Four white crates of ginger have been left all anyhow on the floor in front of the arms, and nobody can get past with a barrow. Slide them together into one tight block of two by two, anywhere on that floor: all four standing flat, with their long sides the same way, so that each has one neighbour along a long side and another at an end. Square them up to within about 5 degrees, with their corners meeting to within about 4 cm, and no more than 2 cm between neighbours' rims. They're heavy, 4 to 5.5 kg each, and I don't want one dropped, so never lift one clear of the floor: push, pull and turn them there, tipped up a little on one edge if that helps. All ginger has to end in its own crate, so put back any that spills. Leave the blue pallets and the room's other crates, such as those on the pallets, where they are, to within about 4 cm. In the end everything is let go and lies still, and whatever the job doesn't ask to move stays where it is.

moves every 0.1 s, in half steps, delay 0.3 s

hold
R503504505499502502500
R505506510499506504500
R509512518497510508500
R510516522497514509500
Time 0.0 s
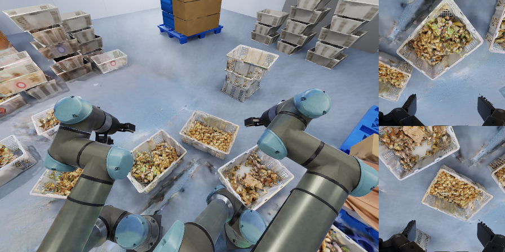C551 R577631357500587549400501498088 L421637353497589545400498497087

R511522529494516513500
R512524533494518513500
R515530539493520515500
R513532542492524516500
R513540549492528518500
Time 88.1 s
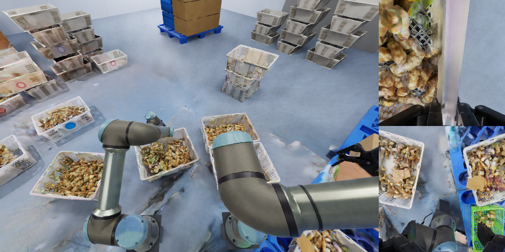C551 R632627293481598493537500407088 L452773445534593512464501593017

L517490512503506499490
L519490513
L519490513
L516490514503504499490
L516490514
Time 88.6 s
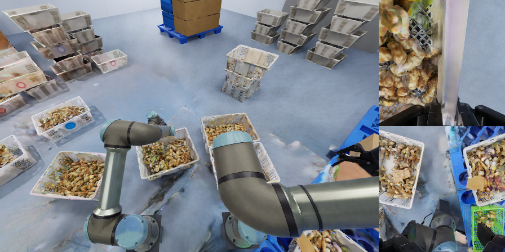C551 R632627293481598493537500407088 L454773446535593511466501594017

L516490514503504499490
L518488514504504499490
L518490514
L516490514504504499490
L516490516
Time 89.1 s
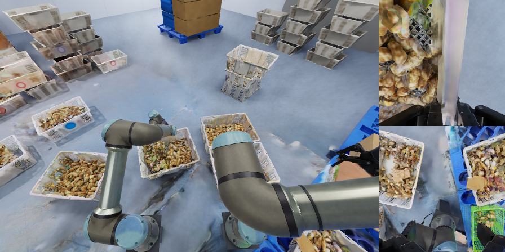C551 R632627293481598493537500407088 L458773447535593510468502595016

L516488514503504499490
L518488514
L518488514503506499490
L518490516
L516490516503504497490
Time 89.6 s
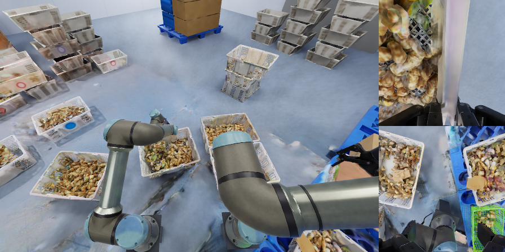C551 R632627293481598493537500407088 L460773448535593510470501595017

L516488516503504497490
L516488516
L516488516
L515488518504502499490
L517488518503504499490
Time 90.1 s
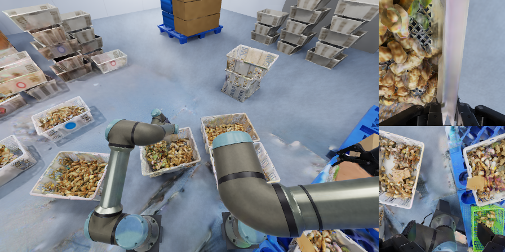C551 R632627293481598493537500407088 L462773450536593509473502596017

L517488518
L515488518
L516488516504502499490
L515488518
L515488518504504499490
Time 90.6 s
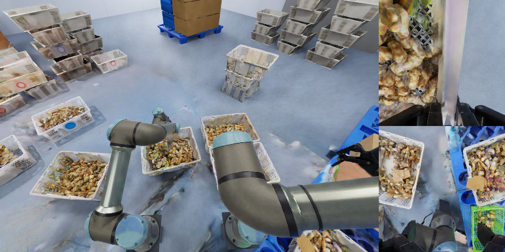C551 R632627293481598493537500407088 L465773452536593508475502597016

L515488520
L515486518
L515486520503504499490
L511488516
L511488516
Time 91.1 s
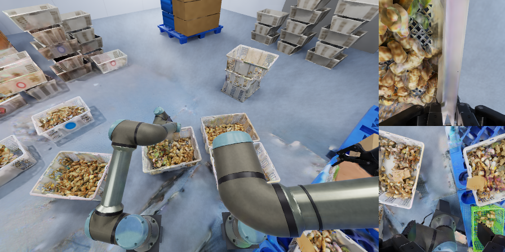C551 R632627293481598493537500407088 L467773453536593507476501597017

L510488514
L512488515
L511488516
L511488516
L510488516
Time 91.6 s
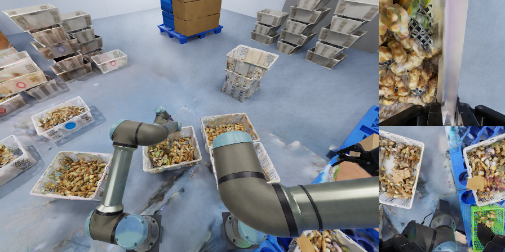C551 R632627293481598493537500407088 L469772455536593506478502597016

L510486514505502497490
L508486513
L510486514
L510488516
L510488516
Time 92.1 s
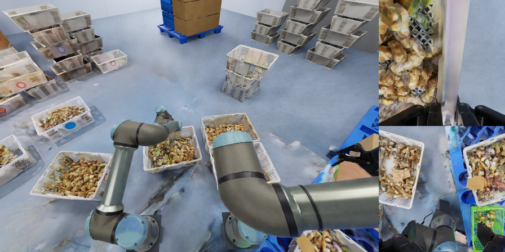C551 R632627293481598493537500407088 L470772456536593507478501598017

L510488514
L508486513
L510486514503502499490
L510486516
L510488514
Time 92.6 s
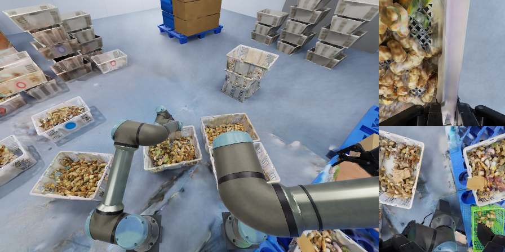C551 R632627293481598493537500407088 L471772457536593507478501598017

L508488513
L506488513
L507488511
L505488510
L505486510
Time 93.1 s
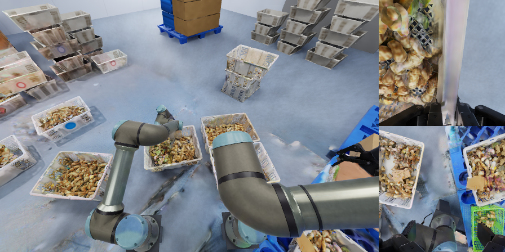C551 R632627293481598493537500407088 L472772458536593506479502598016

L505486510
L505486510
L505486510
L505486510
L508490509503504499490
L508492507503504499490
L510492508504506499490
L513492506
L515492507
L515492507503502497490
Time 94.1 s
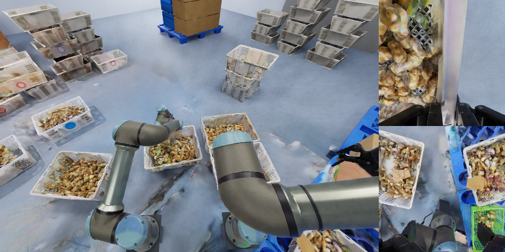C551 R632627293481598493537500407088 L472773458536593506480502598017

L517492506
L521492507501504496490
L523492508
L521490507503506499490
L520490509
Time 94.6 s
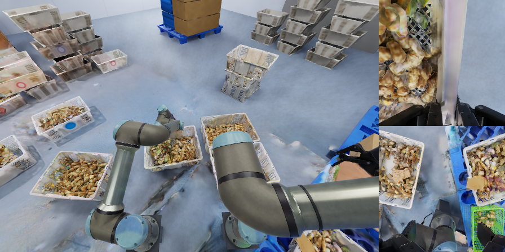C551 R632627293481598493537500407088 L474773458536593506482501598017

L520488509503506499490
L520488511
L520486511
L519488513503504499490
L518488514
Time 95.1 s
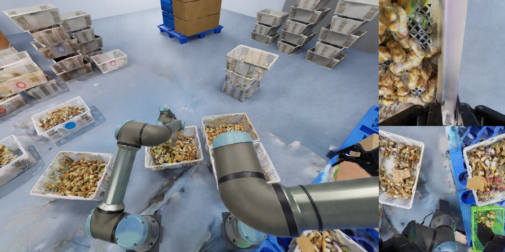C551 R632627293481598493537500407088 L477773458536593504485501599017

L518488514
L516486516504502499490
L517486518
L515486518503504497490
L515488520
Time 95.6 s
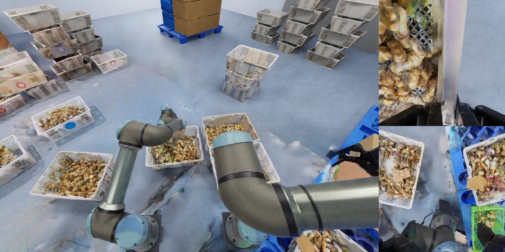C551 R632627293481598493537500407088 L480773459536593503487502599017

L515486520
L512486521
L515486520
L515486520
L514486521
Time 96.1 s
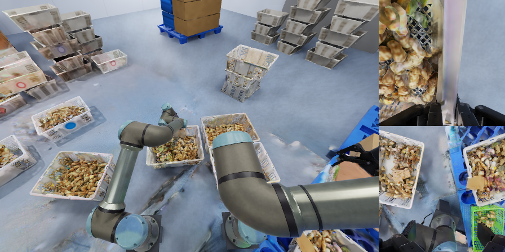C551 R632627293481598493537500407088 L482773461537593502489502599017

L512486521
L512486521
L512486521504502499490
L512486521
L511486523
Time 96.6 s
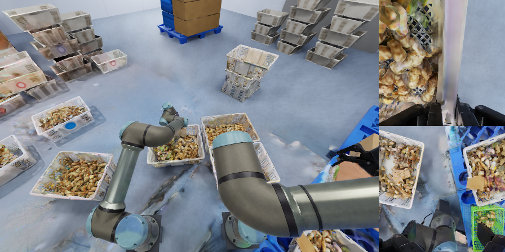C551 R632627293481598493537500407088 L483772463537593502489502599017

L510486522
L511486523
L512486521
L512486521
L510486520
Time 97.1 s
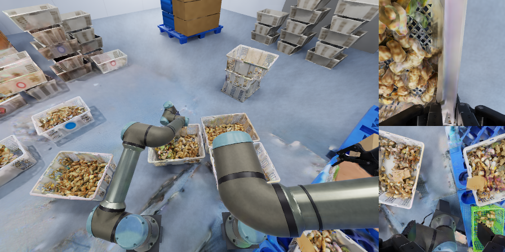C551 R632627293481598493537500407088 L485772466536593502489502599017

L510486522
L510486522
L511484523
L511484523
L511484523
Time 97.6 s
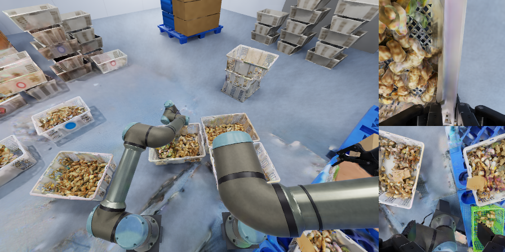C551 R632627293481598493537500407088 L486772469536593502489502599017

L510486522
L510488522
L509490524
L508490526
L500500500500500500490
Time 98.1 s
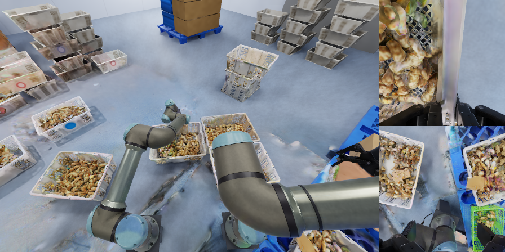C551 R632627293481598493537500407088 L487772472536593502489502599017

L500500500
L505492510
L506490508
L504490501
L503486499
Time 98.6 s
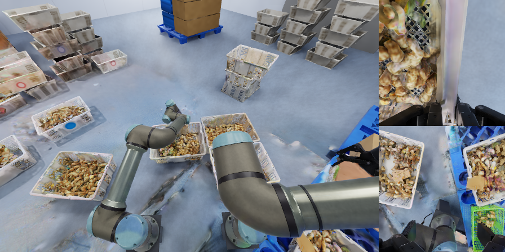C551 R632627293481598493537500407088 L487774473536593502489502599017

L501482490
L499488496
L501490498
L501496504
L503498505
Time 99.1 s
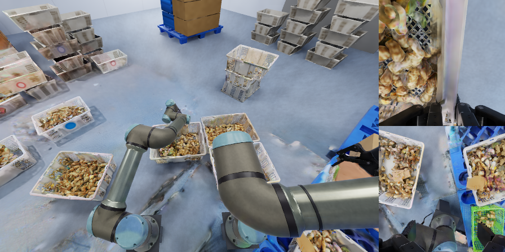C551 R632627293481598493537500407088 L488773472536593502489501599017

L501496504
L501496504
L501494504
L501494504
L503492505505502497490
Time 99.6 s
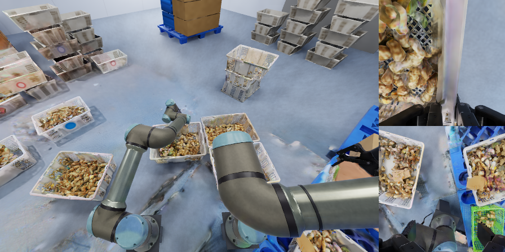C551 R632627293481598493537500407088 L488773472536593502489502599017

L502490507506504496490
L504486508506502496490
L504484508
L503482511
L502480513
L503482516
L501488515
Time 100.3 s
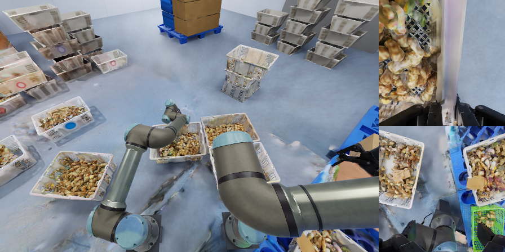C551 R632627293481598493537500407088 L488773472537593503490501600017

L501492517
L500494519503498499490
L499494521
L499494521
L499494521502498501490
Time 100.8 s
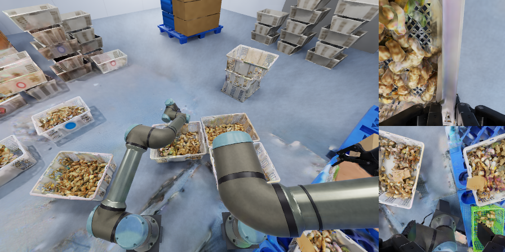C551 R632627293481598493537500407088 L488772474538593503490501600017

L499494521
L499494521
L501494521503498499490
L501492517
L501492515
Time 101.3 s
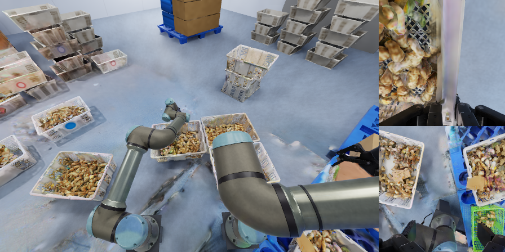C551 R632627293481598493537500407088 L487773477537593503489501599017

L503492516
L503492516
L503492516
L503492516
L505492516
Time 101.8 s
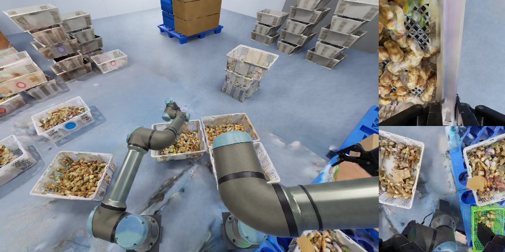C551 R632627293481598493537500407088 L487774480537593503488501599017

L506490515
L506490513504498499490
L506488515
L508488515
L508488513
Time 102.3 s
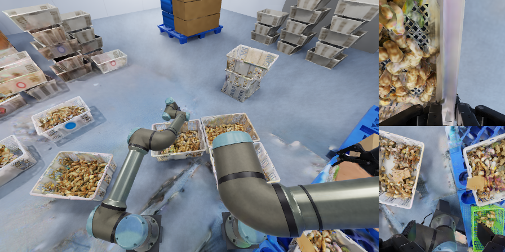C551 R632627293481598493537500407088 L486774481537593503487501599017

L508488513
L508488513
L508486513
L508486515
L508486515
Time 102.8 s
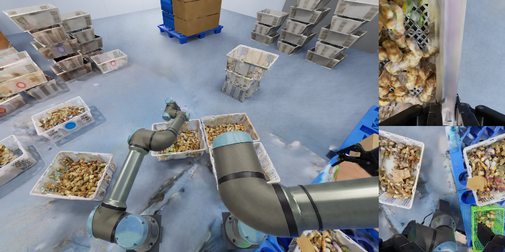C551 R632627293481598493537500407088 L486775482536593504486501599017

L508486513
L509486511
L508486513
L508486513
L509486511
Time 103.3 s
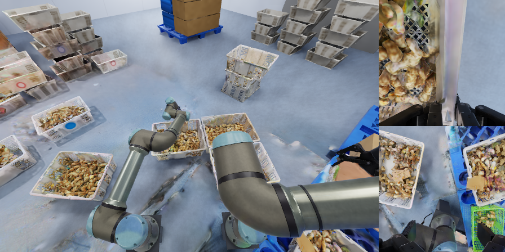C551 R632627293481598493537500407088 L486775483536593504486501599017

L508486509
L508486509
L508486509
L508486509
L508486509
L508486509
L508486509
L506488506
L504490506
L505492504
L502494501
L502492501503500499517
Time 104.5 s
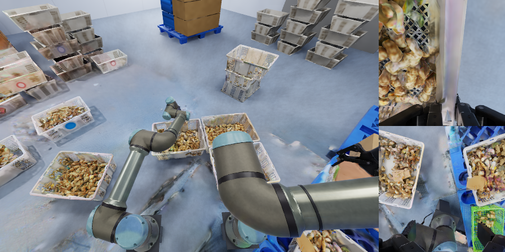C551 R632627293481598493537500407088 L487775484536593504486501599017

L502492501501500498517
L502488501501500498517
L500500500500500500509
L500500500
L499504504
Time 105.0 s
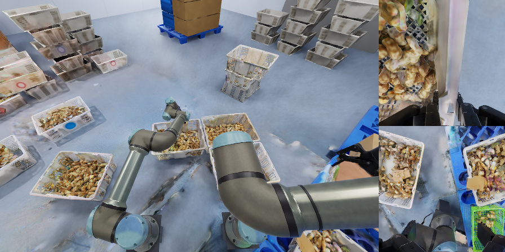C551 R632627293481598493537500407088 L487774485537593506486499599030

L498508499
L497512495
L489490494500500500506
L482472492500500500506
L477454492500500500506
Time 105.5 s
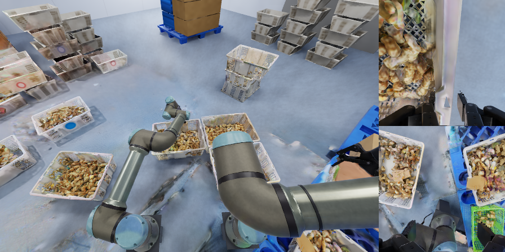C551 R632627293481598493537500407088 L487773485538592507486498599034

L477448494
L477450494
L475450494
L485470495
L491490495
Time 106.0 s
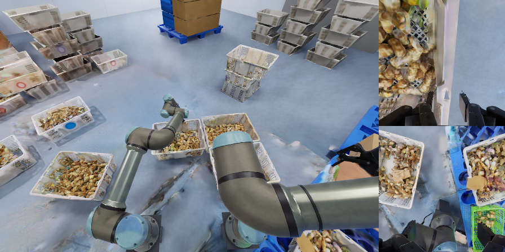C551 R632627293481598493537500407088 L483763484538592507486498599040

L497504497
L497504497
L497504497
L499502497
hold
hold
